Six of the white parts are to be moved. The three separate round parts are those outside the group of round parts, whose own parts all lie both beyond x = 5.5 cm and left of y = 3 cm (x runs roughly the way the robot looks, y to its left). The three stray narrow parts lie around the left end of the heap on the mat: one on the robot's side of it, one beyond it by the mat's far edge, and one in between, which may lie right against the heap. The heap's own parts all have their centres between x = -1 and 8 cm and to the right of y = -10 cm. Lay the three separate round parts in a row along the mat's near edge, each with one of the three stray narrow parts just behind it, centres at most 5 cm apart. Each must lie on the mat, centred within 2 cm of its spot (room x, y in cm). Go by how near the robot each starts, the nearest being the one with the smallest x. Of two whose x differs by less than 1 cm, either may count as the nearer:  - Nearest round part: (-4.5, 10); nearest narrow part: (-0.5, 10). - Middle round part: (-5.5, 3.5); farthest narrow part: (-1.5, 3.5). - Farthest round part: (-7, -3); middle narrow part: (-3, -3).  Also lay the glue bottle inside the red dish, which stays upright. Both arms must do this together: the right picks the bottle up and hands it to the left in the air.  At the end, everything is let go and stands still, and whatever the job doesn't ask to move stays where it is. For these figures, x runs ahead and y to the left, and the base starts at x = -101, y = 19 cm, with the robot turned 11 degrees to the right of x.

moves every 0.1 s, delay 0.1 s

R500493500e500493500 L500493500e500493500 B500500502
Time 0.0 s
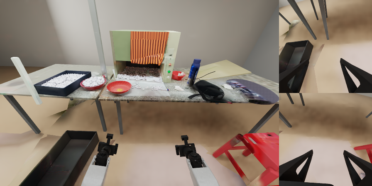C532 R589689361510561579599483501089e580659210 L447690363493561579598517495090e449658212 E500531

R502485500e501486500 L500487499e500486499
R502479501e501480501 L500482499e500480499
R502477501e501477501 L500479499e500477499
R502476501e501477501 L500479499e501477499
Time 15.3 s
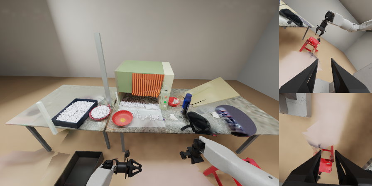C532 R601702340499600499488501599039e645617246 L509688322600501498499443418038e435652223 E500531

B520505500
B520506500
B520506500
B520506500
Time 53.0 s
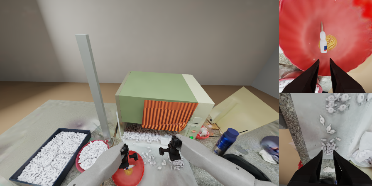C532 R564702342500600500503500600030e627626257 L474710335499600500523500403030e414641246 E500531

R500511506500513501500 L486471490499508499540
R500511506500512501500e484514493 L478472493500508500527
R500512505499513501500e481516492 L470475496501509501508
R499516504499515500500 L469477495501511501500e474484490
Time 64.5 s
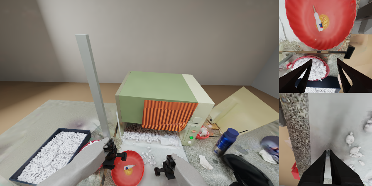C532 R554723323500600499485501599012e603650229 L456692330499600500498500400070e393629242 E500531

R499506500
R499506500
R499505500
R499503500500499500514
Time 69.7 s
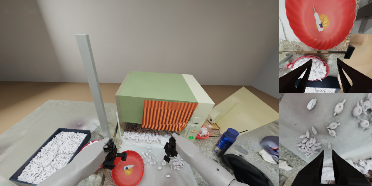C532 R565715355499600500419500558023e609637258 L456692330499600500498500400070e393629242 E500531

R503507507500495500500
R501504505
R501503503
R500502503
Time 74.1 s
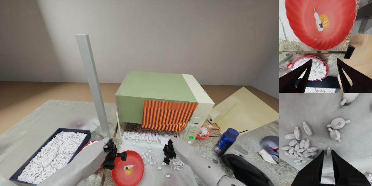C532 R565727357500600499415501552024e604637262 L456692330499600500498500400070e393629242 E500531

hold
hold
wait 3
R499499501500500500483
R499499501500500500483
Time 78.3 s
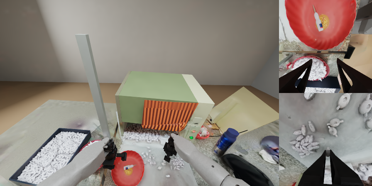C532 R565719357500600499415501553011e606637261 L456692330499600500498500400070e393629242 E500531

R477499471500507501504
R476500468499508501500
R482500475500506501490
R481498477500506500490
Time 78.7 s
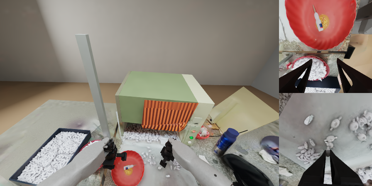C532 R557719347500600499421500561011e607640254 L456692330499600500498500400070e393629242 E500531

R479497475500508500504
R477496474501508501500
R475497471501508501490
R475499469500508500490
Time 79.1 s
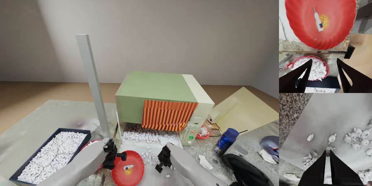C532 R550718337500600500429500570011e606643248 L456692330499600500498500400070e393629242 E500531

R479499476500506500504
R482501482500504501500
R486504485501504500490
R488505487501504500490
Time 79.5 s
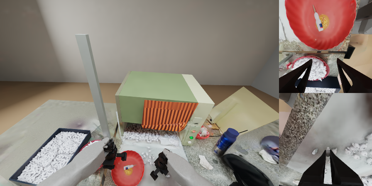C532 R542719328500600499435501576011e605646241 L456692330499600500498500400070e393629242 E500531

R491502493500502501504
R495505497e500498502
R498507501501500500490e501497504
R500506503
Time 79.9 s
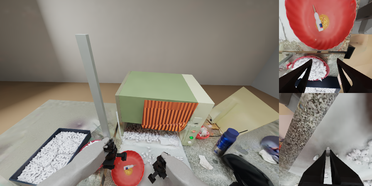C532 R539722324499600499437500577011e603647239 L456692330499600500498500400070e393629242 E500531

R502505503501500500504
R501504503
R500504503500500500490
R500505502
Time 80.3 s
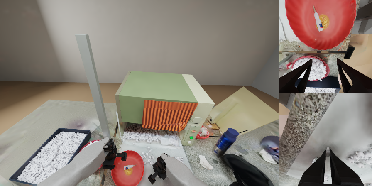C532 R540725324499600499437500578011e603647240 L456692330499600500498500400070e393629242 E500531

R498504502501500500504
R497500502501500500514
R497499502501500500510
R498498501500499500506
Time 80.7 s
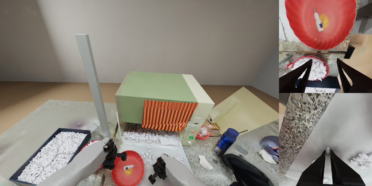C532 R540727325499600499437500578018e603647240 L456692330499600500498500400070e393629242 E500531

R498498501
R498498502
R498498502
R498498501
R499498500
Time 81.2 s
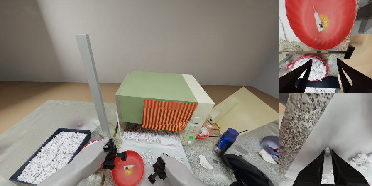C532 R540727325499600499437500578021e603647240 L456692330499600500498500400070e393629242 E500531

R499498500
R500498501
R500498501
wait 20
R501482501
R502466502500499500500
R510469516501491500500
R522482529501484500500
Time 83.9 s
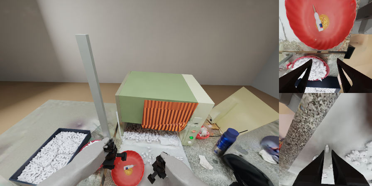C532 R539720325499600499434501575021e604646241 L456692330499600500498500400070e393629242 E500531

R520492524501489499500
R520494523501490499514
R519496524500484500514
R515497517499489500509
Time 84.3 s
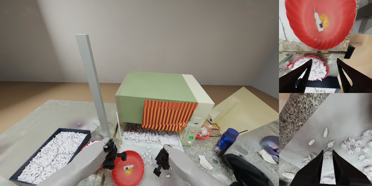C532 R546717335499600500420500560029e608642248 L456692330499600500498500400070e393629242 E500531

R519493522501491499500
R517493523501488500500
R517495521500488500500
R516499518500491499500
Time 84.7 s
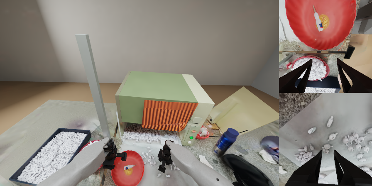C532 R551716342499600500411499545034e610639254 L456692330499600500498500400070e393629242 E500531

R512503514500493499500
R509505509500495499500
R507503507500496500500
R503504503
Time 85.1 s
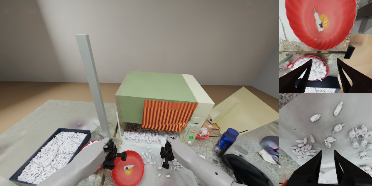C532 R556717347500600500407500537034e611637257 L456692330499600500498500400070e393629242 E500531

R502505501
R500506501e501495504
R499506500e501495505
R501505501
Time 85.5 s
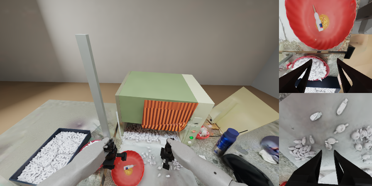C532 R556720347500600499406500534034e610636258 L456692330499600500498500400070e393629242 E500531

R502501502
R501499501
R501498501
R501498501
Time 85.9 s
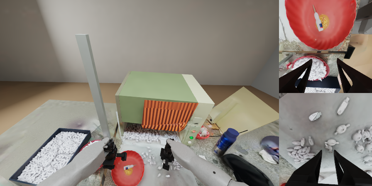C532 R556721347500600499406500535034e610636259 L456692330499600500498500400070e393629242 E500531

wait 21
R499502500
R498506500
R499507501500499499500
R496508499
R496506499
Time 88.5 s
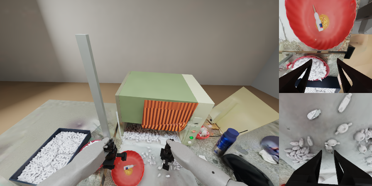C532 R556724348500600500406500535034e609636259 L456692330499600500498500400070e393629242 E500531

R498506499
R500505500
R500504499e501495504
R498502499e502495504
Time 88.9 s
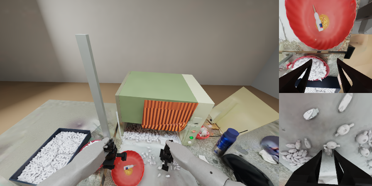C532 R556726348500600500406500535034e608636260 L456692330499600500498500400070e393629242 E500531

hold
R502498501500499500475
R502499500500499500475
R502499500500500500486
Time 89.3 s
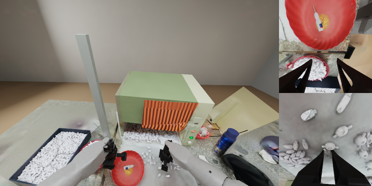C532 R555727348500600500406500534021e608636261 L456692330499600500498500400070e393629242 E500531

R502499499500500500490
R501499499500500500490
R501499499500500500490
R500494500
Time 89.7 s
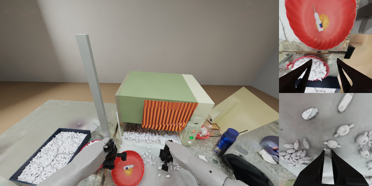C532 R555727348500600500406500534020e609635261 L456692330499600500498500400070e393629242 E500531

R500489500
R500483499
R500480500
R500486501
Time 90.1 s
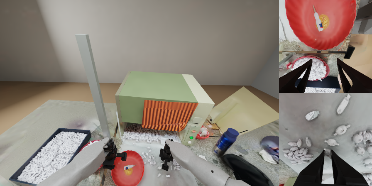C532 R555723348500600500406500533019e610635261 L456692330499600500498500400070e393629242 E500531

R500494501
hold
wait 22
R501498486500504500490
R501497472500508500490
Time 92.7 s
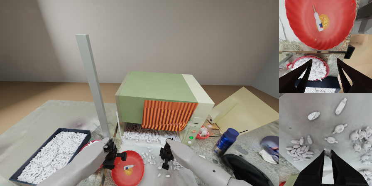C532 R555720348500600500406500535019e612635259 L456692330499600500498500400070e393629242 E500531

R503498461499510500490
R504502456498511500490
R503501463499509500490
R503499465500509500490
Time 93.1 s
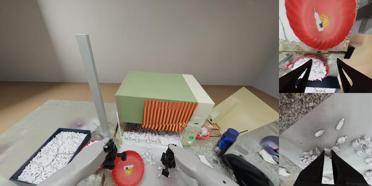C532 R556719335500600500412500548019e618636250 L456692330499600500498500400070e393629242 E500531

R502497463500510500490
R502497465499509501490
R503503466499508500490
R503505471499507500490
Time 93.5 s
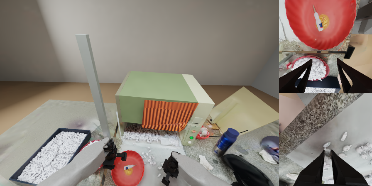C532 R556718322499600500420499560019e623637241 L456692330499600500498500400070e393629242 E500531

R502504476499506500490
R501501486500503500490
R500505494
R501508499
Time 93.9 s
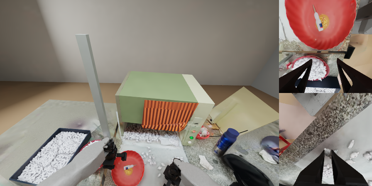C532 R556720314499600499424500565019e625638235 L456692330499600500498500400070e393629242 E500531

R500509500
R498508499
R496507498
R496507499
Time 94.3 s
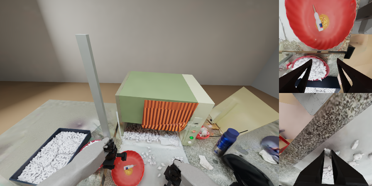C532 R558723315500600500425500566019e624638235 L456692330499600500498500400070e393629242 E500531

R497507499
R497506499
R497503499500500500514
R497501499500500500508
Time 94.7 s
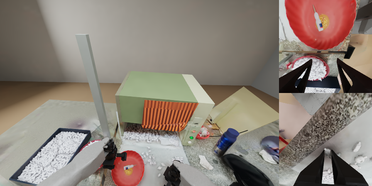C532 R558725315500600500425500566020e623639235 L456692330499600500498500400070e393629242 E500531

R497500499500500500506
R498500499
R498500499
hold
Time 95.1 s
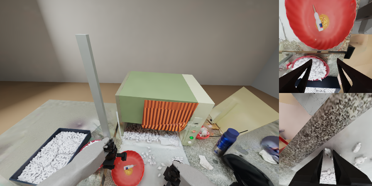C532 R557726315500600499425500566028e623639235 L456692330499600500498500400070e393629242 E500531

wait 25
R501483501500499500500
R501468502
R507470516500491500500
R516480532501484500500
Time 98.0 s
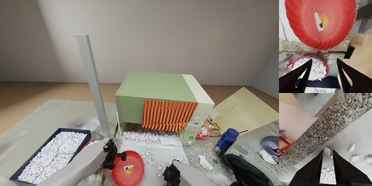C532 R556721314499600498422501563028e624638235 L456692330499600500498500400070e393629242 E500531

R514489528501490499500
R513490528501490500493
R513493529500484500493
R510496521500489500500
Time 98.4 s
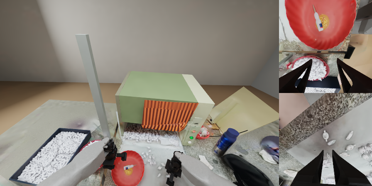C532 R560717324499600499412500547023e626635242 L456692330499600500498500400070e393629242 E500531

R511491526501491499500
R510492526501488500500
R511493526501489499500
R509496521501492500500
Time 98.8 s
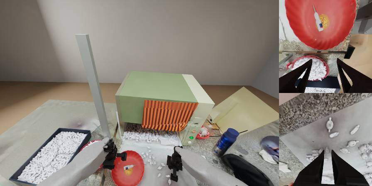C532 R565716332500600499405500532021e626632248 L456692330499600500498500400070e393629242 E500531

R505501515500493500500
R504504511500495500500
R502504508500496500500
R501503505e501492509
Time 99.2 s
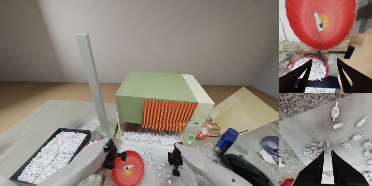C532 R567718338500600499403500524021e625631252 L456692330499600500498500400070e393629242 E500531

R500503503e502492509
R501501505
R504501506
R503503503
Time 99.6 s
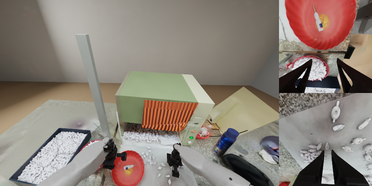C532 R566721338499600499402500522021e625630254 L456692330499600500498500400070e393629242 E500531

R501500502
R499498501e502495504
R499497501e502494504
R501496502
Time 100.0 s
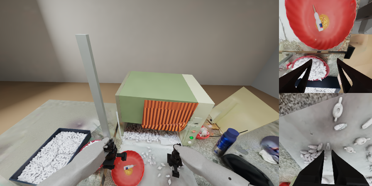C532 R566722338500600499402500522021e625629255 L456692330499600500498500400070e393629242 E500531

R503495504
R503496503
R502497501
R501498500
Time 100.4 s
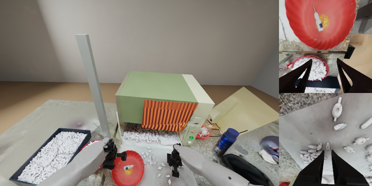C532 R567722338500600499402500522021e625629255 L456692330499600500498500400070e393629242 E500531

R501498500
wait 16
R499502500
R499504500
R498505500
R497506500
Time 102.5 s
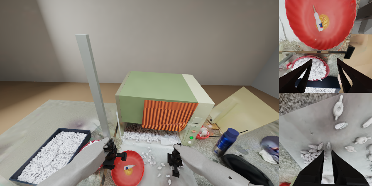C532 R568722339500600499403500523021e625629255 L456692330499600500498500400070e393629242 E500531

R496507499
R496506499e498496505
R497506499e499495506
R499504501
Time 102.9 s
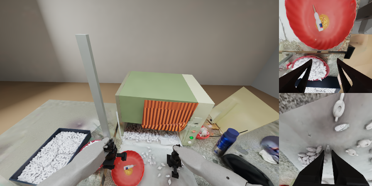C532 R566726338500600499402500522021e624629256 L456692330499600500498500400070e393629242 E500531

R501502504
R500502502
R498502501
R497502500
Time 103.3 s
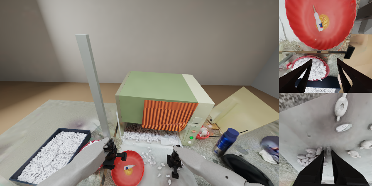C532 R567727338500600499403500523021e624629257 L456692330499600500498500400070e393629242 E500531

R497503500
R500500500
R500500500
hold
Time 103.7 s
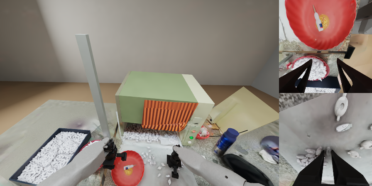C532 R567727338500600499402500522021e624629257 L456692330499600500498500400070e393629242 E500531

hold
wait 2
R500499500500500500486
R500499500500500500486
R499499500500500500494
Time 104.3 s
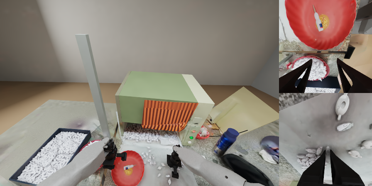C532 R568727339500600499402500522012e624629257 L456692330499600500498500400070e393629242 E500531

R498499500
R498499500
R498499500
R498494500
R498489499
R500482499
R502477499
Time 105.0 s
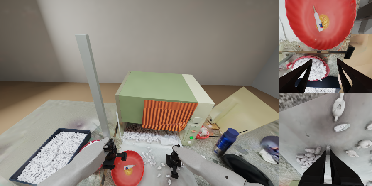C532 R566725338499600499402499522011e624628257 L456692330499600500498500400070e393629242 E500531

R506483501e511489504
R506491502e507492504
R504495502
R503497501
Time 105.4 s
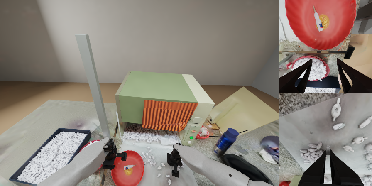C532 R566721339500600500402500522011e627626258 L456692330499600500498500400070e393629242 E500531

R502498500
R502498499
R502498500
R501498500
R501498499
R501498500
hold
